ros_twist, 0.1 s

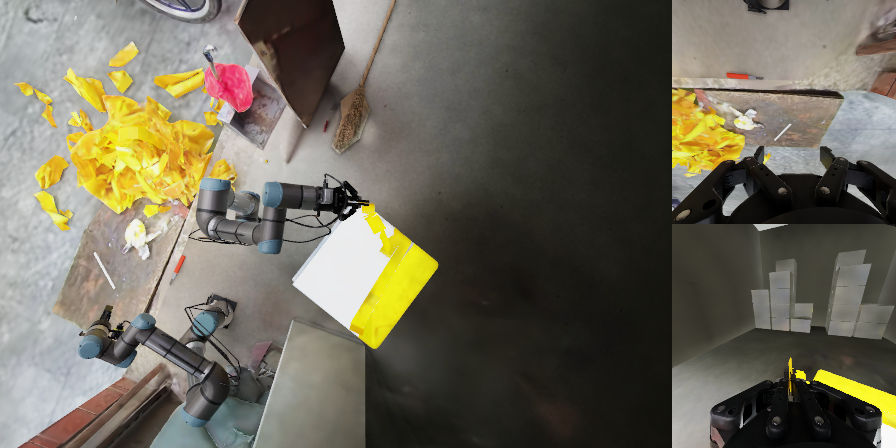R -511 -526 1046, -89 -28 -35, -30 95 -1, 5. L 375 314 612, 46 2 -89, -2 100 1, 88. Camera -464 -387 2109, 1 -4 -100, -94 -35 0

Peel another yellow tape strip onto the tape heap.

right_twist: {linear: {x: 0.226, y: -0.068, z: 0.006}, angular: {x: 0.03, y: -0.08, z: 0.39}}
right_gripper: {position: 0.000}
left_twist: {linear: {x: 0.000, y: 0.000, z: 0.000}, angular: {x: 0.00, y: 0.00, z: 0.00}}
left_gripper: {position: 0.088}
